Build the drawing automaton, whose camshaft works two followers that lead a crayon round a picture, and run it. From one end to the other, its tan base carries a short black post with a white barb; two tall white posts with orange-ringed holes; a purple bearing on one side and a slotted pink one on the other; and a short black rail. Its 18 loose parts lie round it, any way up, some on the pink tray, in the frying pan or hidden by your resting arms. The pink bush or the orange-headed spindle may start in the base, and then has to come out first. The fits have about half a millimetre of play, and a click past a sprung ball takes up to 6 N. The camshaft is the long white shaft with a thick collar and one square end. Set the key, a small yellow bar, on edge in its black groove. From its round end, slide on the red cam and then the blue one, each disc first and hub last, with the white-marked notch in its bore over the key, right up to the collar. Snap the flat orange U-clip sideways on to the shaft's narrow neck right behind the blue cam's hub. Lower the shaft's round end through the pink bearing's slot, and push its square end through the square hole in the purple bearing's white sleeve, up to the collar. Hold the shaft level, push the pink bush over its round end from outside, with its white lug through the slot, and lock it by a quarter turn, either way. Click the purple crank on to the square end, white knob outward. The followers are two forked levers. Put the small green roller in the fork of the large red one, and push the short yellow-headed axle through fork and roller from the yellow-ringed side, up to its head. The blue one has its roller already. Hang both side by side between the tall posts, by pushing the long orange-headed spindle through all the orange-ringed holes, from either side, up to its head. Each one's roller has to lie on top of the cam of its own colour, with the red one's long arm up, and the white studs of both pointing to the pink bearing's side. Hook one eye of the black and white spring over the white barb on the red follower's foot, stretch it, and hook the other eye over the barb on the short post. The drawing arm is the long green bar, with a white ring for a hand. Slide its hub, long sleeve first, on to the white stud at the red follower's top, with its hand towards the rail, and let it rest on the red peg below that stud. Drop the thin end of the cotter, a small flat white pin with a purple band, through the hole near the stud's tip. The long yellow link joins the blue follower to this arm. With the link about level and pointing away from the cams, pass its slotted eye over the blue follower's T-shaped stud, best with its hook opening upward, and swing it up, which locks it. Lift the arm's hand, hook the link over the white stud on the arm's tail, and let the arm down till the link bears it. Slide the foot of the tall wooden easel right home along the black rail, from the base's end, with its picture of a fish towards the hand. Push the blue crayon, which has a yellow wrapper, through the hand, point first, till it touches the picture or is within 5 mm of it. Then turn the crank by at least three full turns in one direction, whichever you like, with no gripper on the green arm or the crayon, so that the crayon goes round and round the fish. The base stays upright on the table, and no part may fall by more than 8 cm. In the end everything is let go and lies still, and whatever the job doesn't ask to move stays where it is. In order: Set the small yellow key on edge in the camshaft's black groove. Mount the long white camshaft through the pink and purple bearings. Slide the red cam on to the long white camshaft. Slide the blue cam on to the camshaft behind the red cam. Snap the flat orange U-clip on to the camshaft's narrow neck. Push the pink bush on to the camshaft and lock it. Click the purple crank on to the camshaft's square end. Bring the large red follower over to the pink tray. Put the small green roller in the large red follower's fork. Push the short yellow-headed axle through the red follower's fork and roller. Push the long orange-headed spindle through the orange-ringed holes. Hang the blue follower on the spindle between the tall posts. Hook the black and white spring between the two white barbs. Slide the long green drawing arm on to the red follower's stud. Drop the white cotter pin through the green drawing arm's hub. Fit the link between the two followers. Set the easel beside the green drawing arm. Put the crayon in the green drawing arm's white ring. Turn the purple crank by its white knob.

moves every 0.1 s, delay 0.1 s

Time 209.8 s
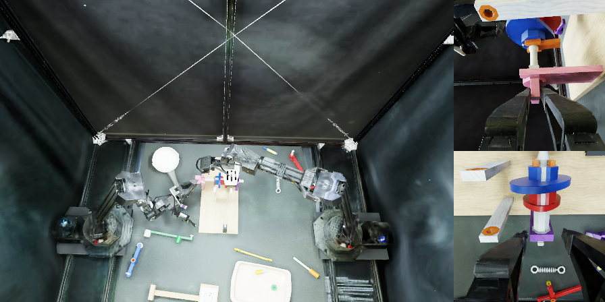C564 R510780352499600499502501600037 L477790354583497556500600505010

L499501497
L499501498
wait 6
R507499512503517500500
R514498525507533500500
